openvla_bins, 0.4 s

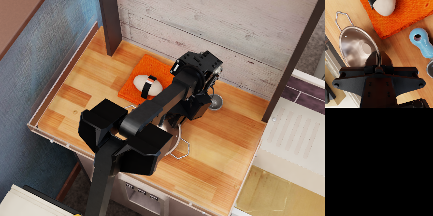R 24 23 904, -35 58 74, 78 -25 57, 7. Camera 861, 0 -42 -91

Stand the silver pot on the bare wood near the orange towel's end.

126 125 118 126 125 128 0
